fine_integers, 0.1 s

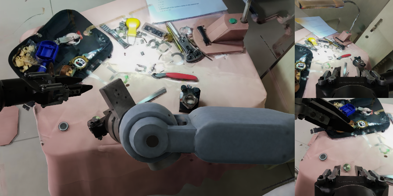R 440 164 33, 54 22 -82, 36 -93 -1, 35. L 467 184 149, 19 -87 -45, -80 -40 44, 39. Camera 47 200 847, 45 -17 -88, -26 -96 5
43966,16419,3286,-28364,-5280,-8998,3489,46713,18396,14857,19496,-8652,7740,3918

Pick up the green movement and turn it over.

44038,16218,3173,-28412,-5296,-9027,3421,46713,18396,14857,19487,-8656,7735,3872
